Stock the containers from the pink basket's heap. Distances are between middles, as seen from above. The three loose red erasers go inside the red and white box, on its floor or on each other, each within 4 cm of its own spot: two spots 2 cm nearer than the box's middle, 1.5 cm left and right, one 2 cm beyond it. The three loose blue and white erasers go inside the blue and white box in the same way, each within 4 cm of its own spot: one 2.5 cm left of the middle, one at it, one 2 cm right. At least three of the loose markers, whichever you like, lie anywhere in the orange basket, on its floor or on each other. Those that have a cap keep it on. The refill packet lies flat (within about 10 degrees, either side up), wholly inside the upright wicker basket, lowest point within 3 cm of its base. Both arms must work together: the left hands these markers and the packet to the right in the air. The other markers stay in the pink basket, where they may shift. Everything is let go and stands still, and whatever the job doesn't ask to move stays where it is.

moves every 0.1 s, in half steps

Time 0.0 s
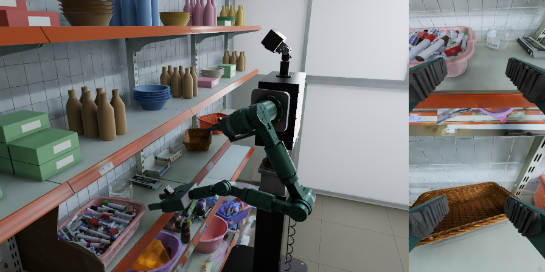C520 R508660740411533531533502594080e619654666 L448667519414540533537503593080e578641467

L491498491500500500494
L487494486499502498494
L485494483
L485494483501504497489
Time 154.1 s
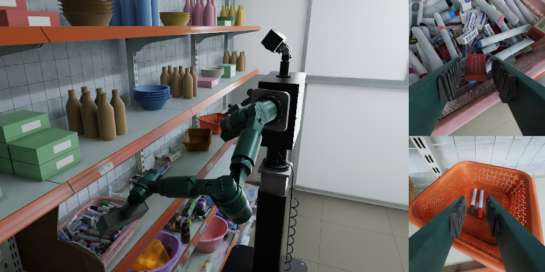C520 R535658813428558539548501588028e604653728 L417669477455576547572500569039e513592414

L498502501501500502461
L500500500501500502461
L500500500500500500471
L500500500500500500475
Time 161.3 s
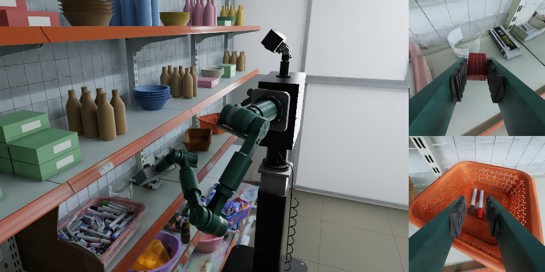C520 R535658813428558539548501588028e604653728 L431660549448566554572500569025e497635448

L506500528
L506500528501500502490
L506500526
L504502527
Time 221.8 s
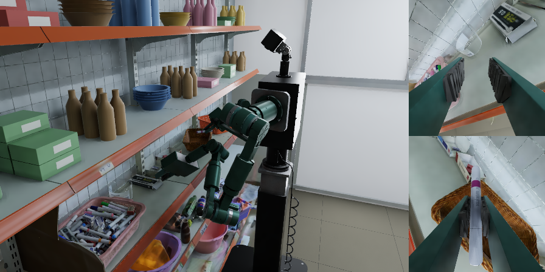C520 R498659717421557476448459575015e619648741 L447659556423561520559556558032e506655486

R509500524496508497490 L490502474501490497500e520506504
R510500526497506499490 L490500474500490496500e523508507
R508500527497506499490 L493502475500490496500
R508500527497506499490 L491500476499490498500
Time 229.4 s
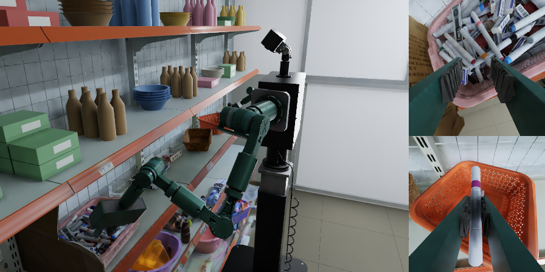C520 R535657813429560536545499589015e604652732 L412661461444580522570531564036e512639442

R503498507 L494498487500508500500
R503500507500504500490 L495500489502508499500
R502500508 L495500489503506501500
R501500506 L495498489501506502500
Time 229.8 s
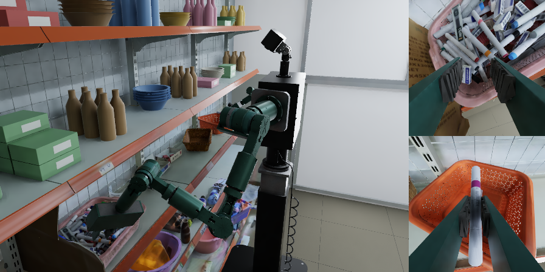C520 R535657814430561537546500589015e603652732 L411662459446580526574531560036e512638440

R503500505498502501490 L496498491e500486485
R502500504 L497500495500504500500
R501500502 L497500495
L497500493502504499500
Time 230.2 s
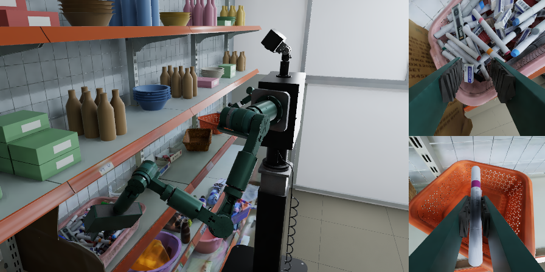C520 R535657815430561537547500588015e603652732 L411662457447580528576530558036e512636438

L497500493502506499500
L497498493
L496498491500504500500
L497500493500506500500
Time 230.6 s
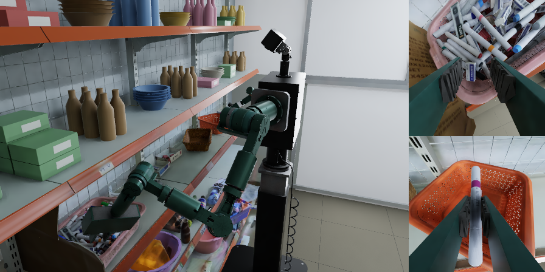C520 R535657815430561537547500588015e603652732 L411662456448580530578530555036e511634437

L497498493
L497500493501504502500
L497500493501506502500
L497498495
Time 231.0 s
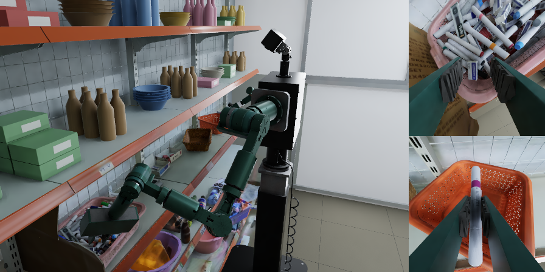C520 R535657815430561537547500588015e603651732 L410662454449580532580530553036e510633436

L496498497
hold
hold
hold
R490502502501500502490 L495510498497500499500
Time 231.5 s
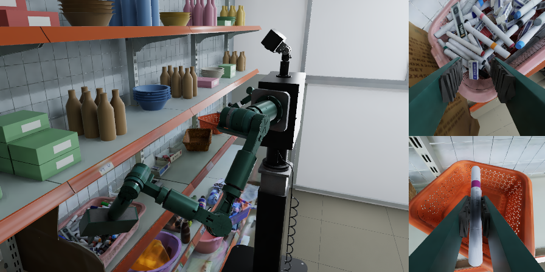C520 R535657815430560537547500588015e603652732 L410662454449580532580530553036e510633436

R482506504500500504490 L488520497
R480508505501500506490 L485524496496500500500
R486506504 L492514497
R484506503499500503490 L495514498
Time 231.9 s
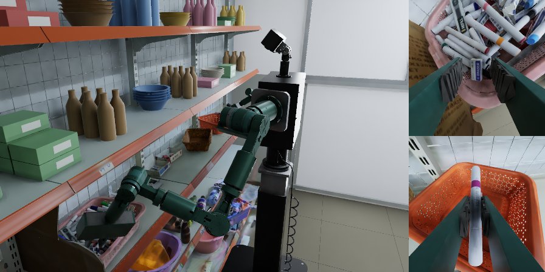C520 R532659816428558538548502588015e601652731 L407666453449581530580531552036e509633437

R478508506500500504490 L491520500497500499500
R477510507500500504490 L491522500
R476512505498500505490 L490522498496500500500
R480508505 L493516499
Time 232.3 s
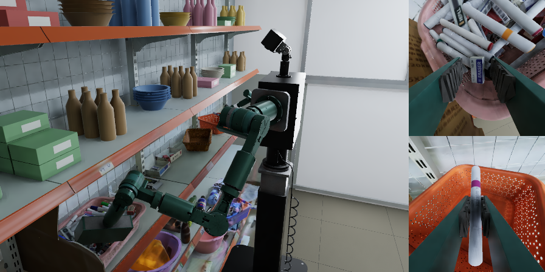C520 R527661818426556538548504588015e599652730 L405670453449582528580532551036e508634438

R481512502 L496512500
R478516501498500501490 L496512502
R478516501496500500490 L496510502
R479516503e499498507 L498510501
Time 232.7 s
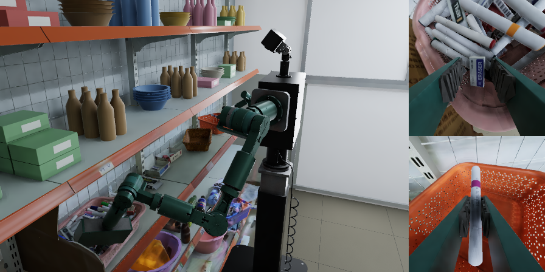C520 R522664818426556536547506588015e596651730 L405672453449582528580532551036e508634439

R486512502e507498506 L498508501
R488514499496500497490 L498504501500500500464
R484520499495500494490 L500500500500500500464
R482520500495500494490 L500500500500500500473
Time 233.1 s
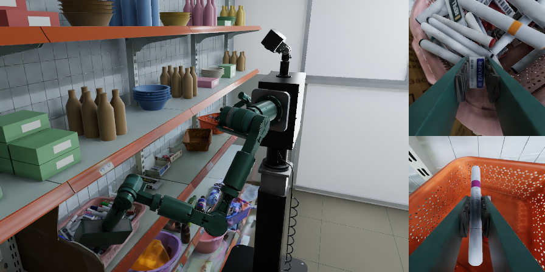C520 R519668818427559535548507588015e595651731 L405673453450582528580532551020e508635439

R484520499495500494490 L500500500500500500481
R488516499 L500500500500500500481
R488516499497500495490 L500500500500500500481
R488518497495500494490
